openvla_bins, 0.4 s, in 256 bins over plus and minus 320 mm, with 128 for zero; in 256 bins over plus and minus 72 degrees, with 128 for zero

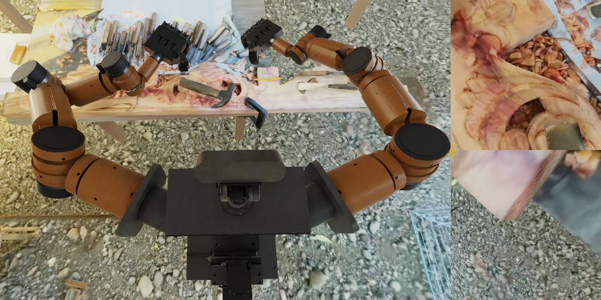R 153 -481 1254, 14 47 87, -5 88 -47, 104, tips -96 -61 159, -143 -170 147, -118 -191 146, -37 -90 43, -19 -109 36. L -190 -410 1111, 5 27 96, -16 -95 28, 23, tips -96 81 142, -86 102 145, -61 116 141, -37 90 42, -18 109 36. Camera 1037, -1 -32 -95

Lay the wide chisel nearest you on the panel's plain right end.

128 126 131 141 132 112 122 128 125 126 138 139 130 138 139 130 128 128 128 128 128 128 128 128 128 128 128 128 37 128 128 128 128 128 128 128 128 128 128 128 128 128 128 128
